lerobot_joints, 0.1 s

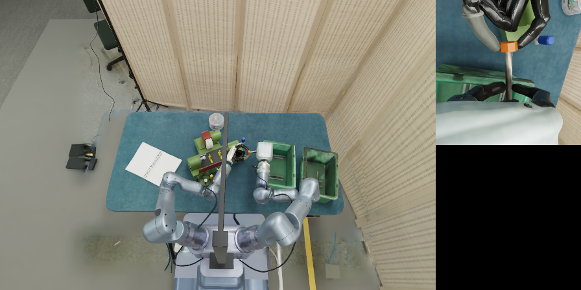R joints 43 -91 33 -120 -31 97 -79, 456 -195 233, 34 4 -94, 93 13 34, 8, tips 1 107 99, -20 120 129, -26 79 87, -42 75 79, -59 69 78. L joints -69 -112 -32 -88 25 68 -14, 446 -133 234, 16 -99 -1, 99 16 0, 23, tips 2 93 115, 21 117 144, 30 69 105, 44 68 91, 58 62 77. Camera -152 -7 1407, 48 3 -88, 3 -100 -2
{"right_j1.pos": 42.6, "right_j2.pos": -91.0, "right_j3.pos": 33.4, "right_j4.pos": -120.0, "right_j5.pos": -30.7, "right_j6.pos": 97.3, "right_j7.pos": -78.7, "right_grip.pos": 9, "right_thumb_x.pos": 1.1, "right_thumb_y.pos": 106.8, "right_thumb_z.pos": 99.0, "right_index_x.pos": -19.8, "right_index_y.pos": 119.6, "right_index_z.pos": 129.4, "right_middle_x.pos": -26.0, "right_middle_y.pos": 78.6, "right_middle_z.pos": 86.8, "right_ring_x.pos": -41.6, "right_ring_y.pos": 74.5, "right_ring_z.pos": 78.7, "right_little_x.pos": -58.9, "right_little_y.pos": 69.0, "right_little_z.pos": 77.6, "left_j1.pos": -68.6, "left_j2.pos": -112.4, "left_j3.pos": -32.3, "left_j4.pos": -88.0, "left_j5.pos": 25.3, "left_j6.pos": 68.4, "left_j7.pos": -13.9, "left_grip.pos": 22, "left_thumb_x.pos": 1.8, "left_thumb_y.pos": 92.7, "left_thumb_z.pos": 115.4, "left_index_x.pos": 21.0, "left_index_y.pos": 116.9, "left_index_z.pos": 143.9, "left_middle_x.pos": 29.7, "left_middle_y.pos": 68.6, "left_middle_z.pos": 105.3, "left_ring_x.pos": 44.0, "left_ring_y.pos": 68.0, "left_ring_z.pos": 90.9, "left_little_x.pos": 58.1, "left_little_y.pos": 62.1, "left_little_z.pos": 76.6}

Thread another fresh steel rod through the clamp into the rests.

{"right_j1.pos": 43.6, "right_j2.pos": -92.1, "right_j3.pos": 33.5, "right_j4.pos": -120.3, "right_j5.pos": -30.5, "right_j6.pos": 97.5, "right_j7.pos": -79.2, "right_grip.pos": 0, "right_thumb_x.pos": 1.0, "right_thumb_y.pos": 106.7, "right_thumb_z.pos": 99.4, "right_index_x.pos": -19.8, "right_index_y.pos": 119.7, "right_index_z.pos": 129.4, "right_middle_x.pos": -26.0, "right_middle_y.pos": 78.6, "right_middle_z.pos": 86.8, "right_ring_x.pos": -41.6, "right_ring_y.pos": 74.5, "right_ring_z.pos": 78.7, "right_little_x.pos": -58.9, "right_little_y.pos": 69.0, "right_little_z.pos": 77.6, "left_j1.pos": -68.7, "left_j2.pos": -112.5, "left_j3.pos": -32.3, "left_j4.pos": -87.9, "left_j5.pos": 25.7, "left_j6.pos": 67.9, "left_j7.pos": -14.1, "left_grip.pos": 0, "left_thumb_x.pos": 1.9, "left_thumb_y.pos": 92.5, "left_thumb_z.pos": 115.7, "left_index_x.pos": 21.0, "left_index_y.pos": 116.7, "left_index_z.pos": 143.8, "left_middle_x.pos": 29.7, "left_middle_y.pos": 68.6, "left_middle_z.pos": 105.2, "left_ring_x.pos": 44.0, "left_ring_y.pos": 68.0, "left_ring_z.pos": 90.9, "left_little_x.pos": 58.1, "left_little_y.pos": 62.1, "left_little_z.pos": 76.5}
